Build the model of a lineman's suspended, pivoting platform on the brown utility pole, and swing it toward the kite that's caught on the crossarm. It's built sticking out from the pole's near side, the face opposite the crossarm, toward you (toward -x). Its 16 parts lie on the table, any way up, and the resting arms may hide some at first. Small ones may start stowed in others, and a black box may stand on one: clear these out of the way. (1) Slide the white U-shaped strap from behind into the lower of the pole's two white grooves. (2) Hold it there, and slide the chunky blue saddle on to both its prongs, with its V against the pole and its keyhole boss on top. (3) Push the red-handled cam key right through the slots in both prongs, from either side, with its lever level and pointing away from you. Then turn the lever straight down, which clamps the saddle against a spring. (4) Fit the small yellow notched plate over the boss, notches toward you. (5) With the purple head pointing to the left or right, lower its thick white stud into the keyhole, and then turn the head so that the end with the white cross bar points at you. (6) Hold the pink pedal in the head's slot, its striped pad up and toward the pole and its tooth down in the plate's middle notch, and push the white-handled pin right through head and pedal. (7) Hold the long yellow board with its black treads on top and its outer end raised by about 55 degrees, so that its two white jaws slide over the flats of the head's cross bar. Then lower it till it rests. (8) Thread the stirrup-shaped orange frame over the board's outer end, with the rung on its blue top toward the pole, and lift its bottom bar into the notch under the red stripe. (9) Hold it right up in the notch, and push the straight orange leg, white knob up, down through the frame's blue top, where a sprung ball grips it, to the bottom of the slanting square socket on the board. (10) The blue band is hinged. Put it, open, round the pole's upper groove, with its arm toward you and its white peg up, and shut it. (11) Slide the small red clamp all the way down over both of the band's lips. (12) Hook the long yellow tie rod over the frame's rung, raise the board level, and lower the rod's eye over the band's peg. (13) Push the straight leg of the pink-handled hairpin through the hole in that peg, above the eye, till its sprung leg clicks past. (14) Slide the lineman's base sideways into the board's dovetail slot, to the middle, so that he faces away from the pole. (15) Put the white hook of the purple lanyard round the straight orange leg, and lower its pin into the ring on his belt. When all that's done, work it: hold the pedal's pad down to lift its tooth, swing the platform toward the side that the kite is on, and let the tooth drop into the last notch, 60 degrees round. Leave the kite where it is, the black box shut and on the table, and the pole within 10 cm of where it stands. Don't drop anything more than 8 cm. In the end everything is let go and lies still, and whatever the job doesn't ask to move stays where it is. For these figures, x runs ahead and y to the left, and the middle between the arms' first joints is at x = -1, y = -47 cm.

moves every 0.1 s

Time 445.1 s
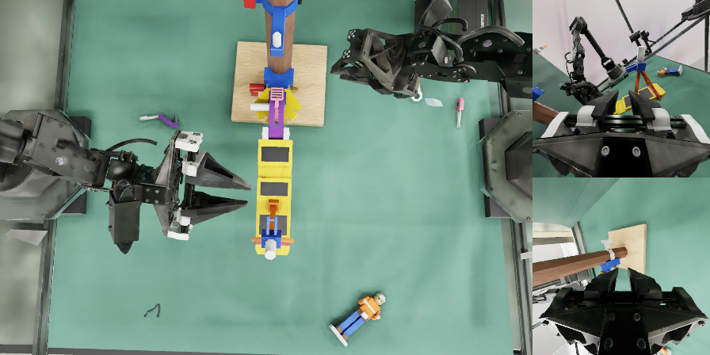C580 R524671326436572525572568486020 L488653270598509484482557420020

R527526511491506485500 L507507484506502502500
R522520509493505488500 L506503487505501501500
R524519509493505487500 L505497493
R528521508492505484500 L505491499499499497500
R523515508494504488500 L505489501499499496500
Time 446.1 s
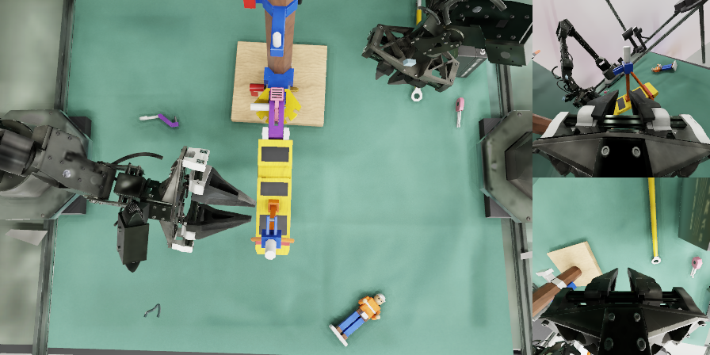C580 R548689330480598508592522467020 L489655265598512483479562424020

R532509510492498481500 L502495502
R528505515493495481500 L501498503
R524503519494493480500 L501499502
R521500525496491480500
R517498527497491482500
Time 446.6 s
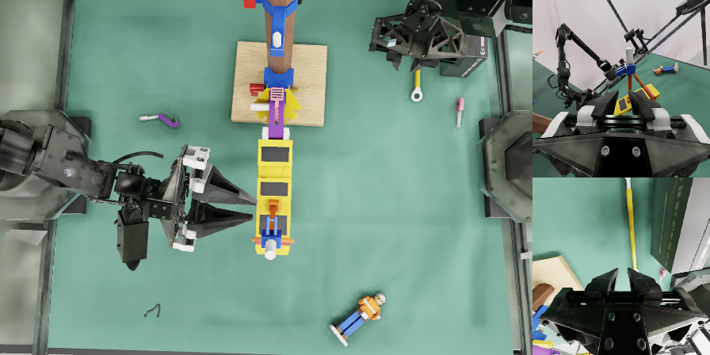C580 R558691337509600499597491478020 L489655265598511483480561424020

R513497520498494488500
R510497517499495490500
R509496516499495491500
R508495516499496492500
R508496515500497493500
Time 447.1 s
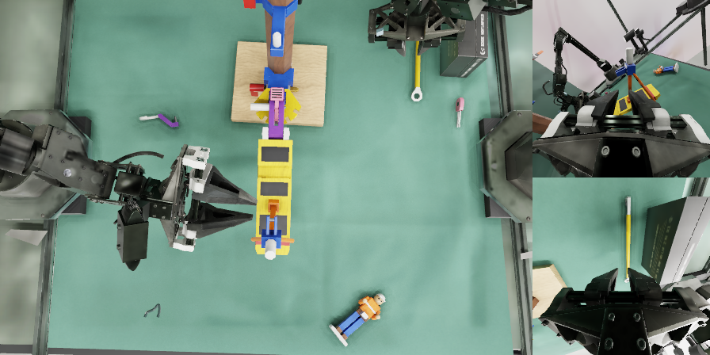C580 R561690344523597499597477489020 L489655265598511483480561424020

R506497510500499496500
R505497508500500496500
R506496508500500496500
R506496509499499496500
R506496511500499496500
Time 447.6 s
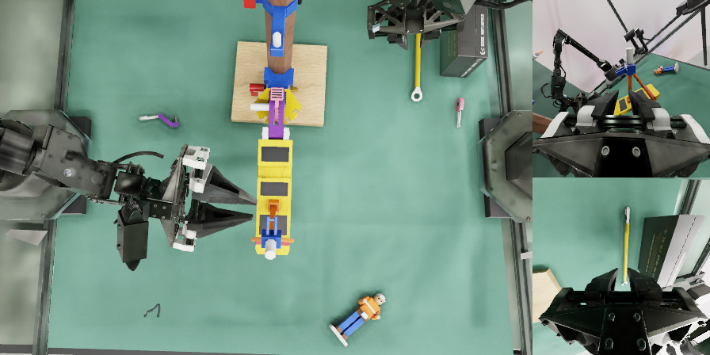C580 R563690347528596499596472494020 L489655265598511483480561424020

R506496510500500496500
R505497506500500497500
R504497504
R503497503
R503497503
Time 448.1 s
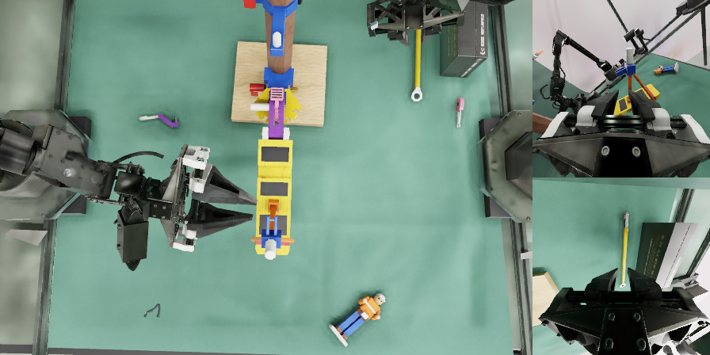C580 R563690348531595500595469495020 L489655265598511483480561424020

R503497502
R502498502
R501498502
R500498501
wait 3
R502506501500501500500
R504513501
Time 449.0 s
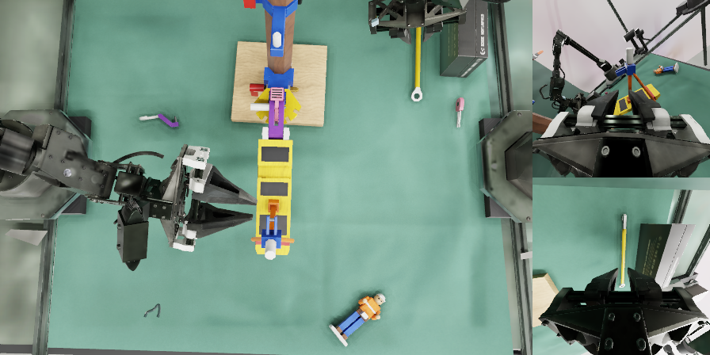C580 R564690350531595500595469494020 L489655265598511483480561424020

R507518501499502500500
R509521499
R509519497
R508516496
R508514495
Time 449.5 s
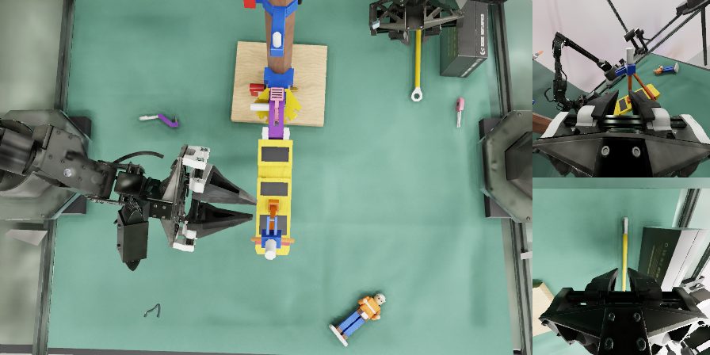C580 R565695351530595500595470493020 L489655265598511483480561424020

R507513495
R507511495
R507510496
R507509495
R507509495
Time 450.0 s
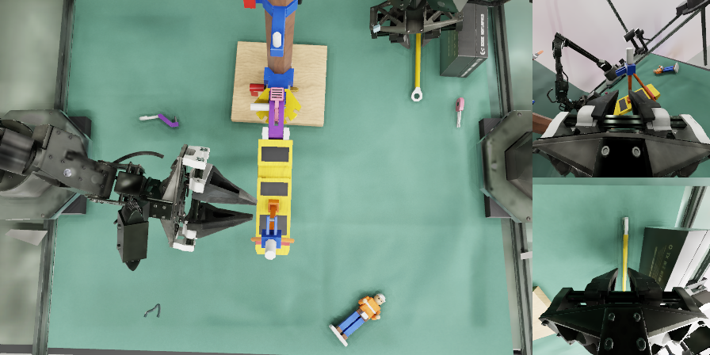C580 R566698351530595500595470493020 L489655265598511483480561424020

R507509495
R507509495
R507508495
R505507495
R505506495499500498495
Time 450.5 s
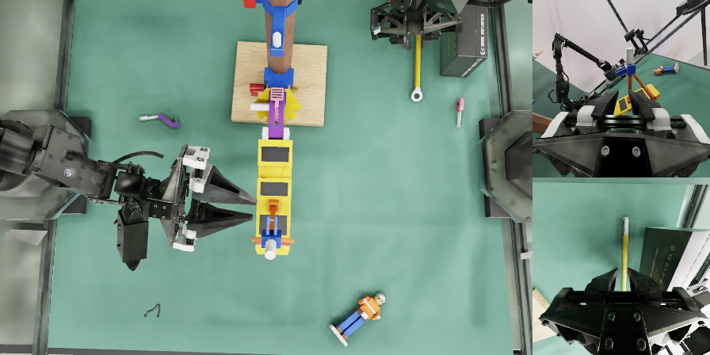C580 R566699351530595500595470492019 L489655265598511483480561424020

R505505495499500498495
R506505495
R505505495
R504505495
R502502497
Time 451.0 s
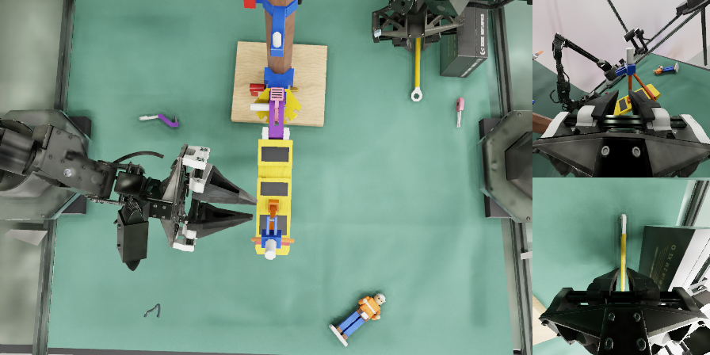C580 R567700350531595499595469492016 L489655265598511483480561424020

R500501498499500499493
R500500499500500499493
hold
hold
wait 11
R496488500
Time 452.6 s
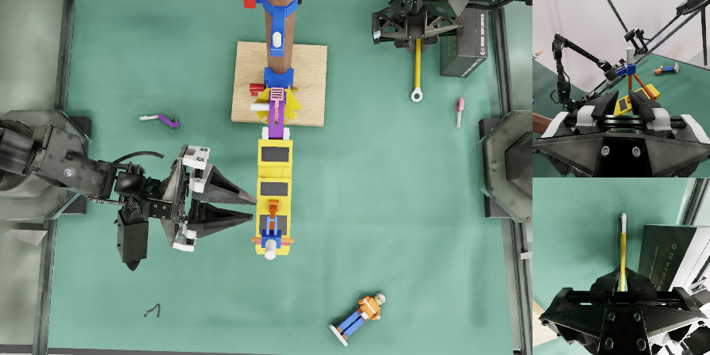C580 R568700349533595498594467492009 L489655265598511483480561424020

R492475500500499501500
R489469496499493501500
R486469493499486501500
R487477489498481501500
R489484487498478500500
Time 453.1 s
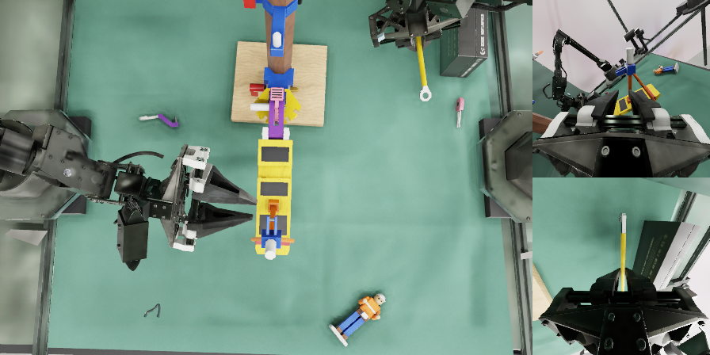C580 R564690346533594501594467509009 L489655265598511483480561424020

R492489486498478500500
R495493483497478499500
R497494483497478498500
R497494483498477498500
R496493483498477498500
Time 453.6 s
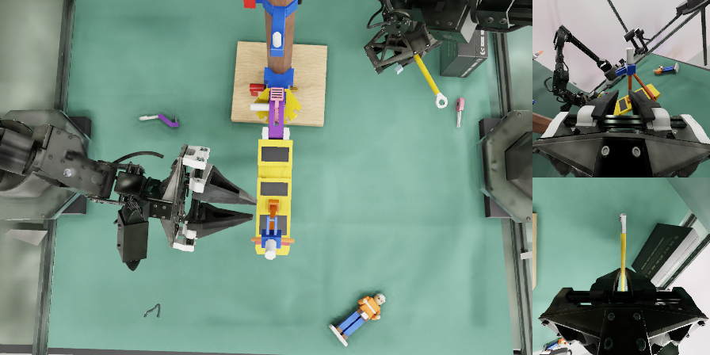C580 R562687339534594509584466542009 L489655265598511483480561424020

R495492483499477499500
R492491484500477499500
R490490486501477500500
R486488487502477500500
R483486489503477501500
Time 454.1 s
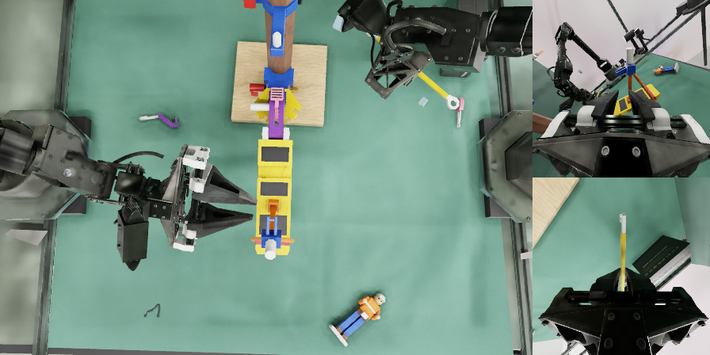C580 R557683332529593521564464568009 L489655265598511483480561424020

R478482489505477503500
R474480488505478504500
R470477487505478505500
R466474487505478506500
R464471485505478508500
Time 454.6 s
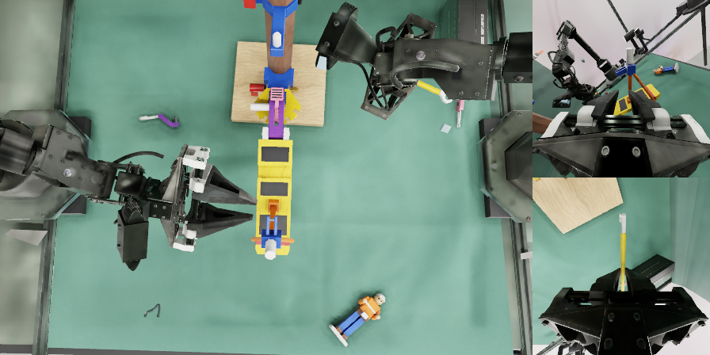C580 R547674326515592535540462583009 L489655265598511483480561424020

R463470483505478508500
R463468481506478508500
R463468480506478508500
R463466477506478508500
R464465476505478508500
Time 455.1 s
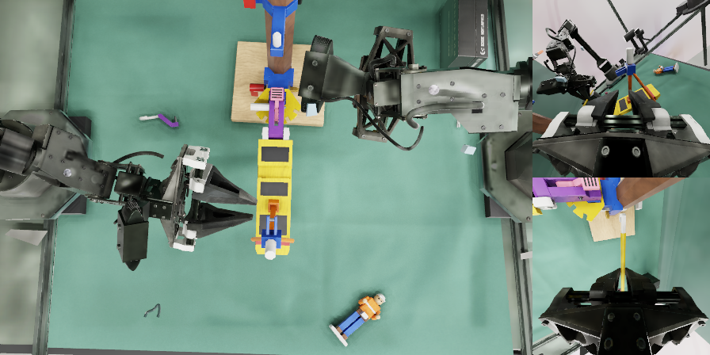C580 R533663317493590544514457589009 L489655265598511483480561424020

R464463476506478507500
R464462476506478506500
R462460479507479504500
R461458481508479503500
R459459483508479501500
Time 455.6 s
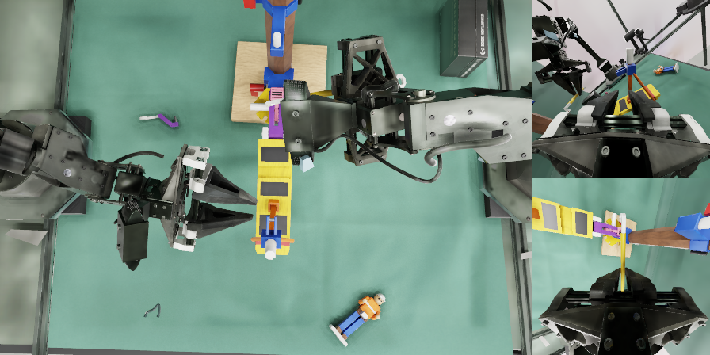C580 R518646308473584547486449585009 L489655265598511483480561424020

R458460484509479500500
R459460485510480499500
R461459484510480499500
R463460484511481498500
R465462485511482498500
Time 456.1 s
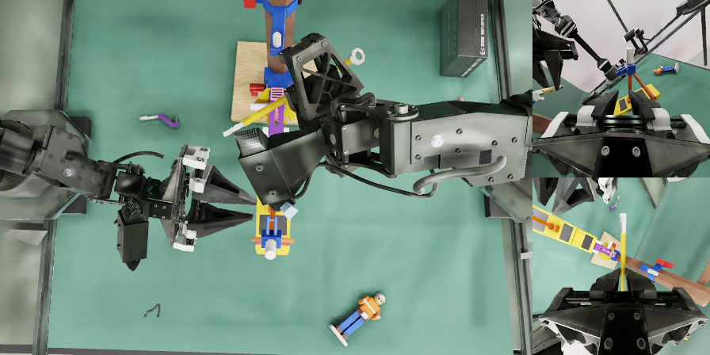C580 R502630301461578549459438567009 L489655265598511483480561424020

R468465484511482497500
R471467485512482496500
R475472485512483495500
R478474485511485495500
R483483485511485493500
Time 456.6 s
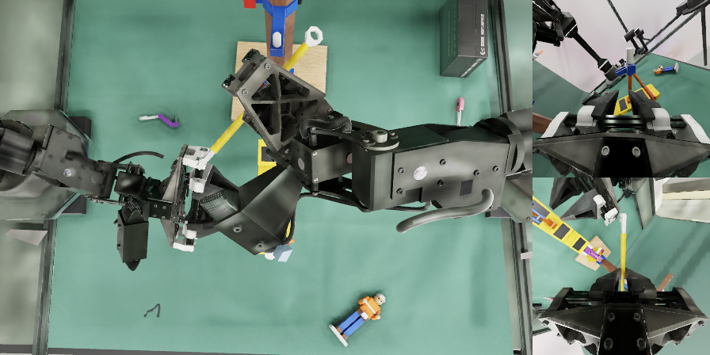C580 R491619295455573552438433541009 L489655265598511483480561424020

R487488484510485491500
R493496483510485490500
R497500482509485489500
R501504482509485487500
R503505482508486486500
